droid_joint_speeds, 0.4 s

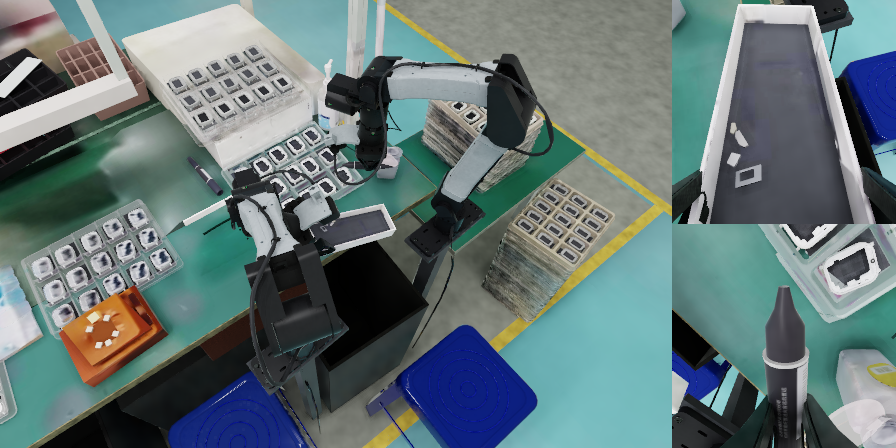R joints 23 78 62 -74 0 -25, 202 -144 136, 0 0 -100, 75 -66 0, 17. L joints -19 67 41 -61 46 89, 125 60 130, -19 -69 -70, -95 31 -4, 79. Camera -261 352 912, 41 -35 -84, -65 -76 0

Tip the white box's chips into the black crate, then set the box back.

[0.00, 0.00, 0.00, 0.00, 0.00, 0.00, 1.00, -0.76, -0.25, -0.03, -0.01, -0.66, -0.22, 0.62]
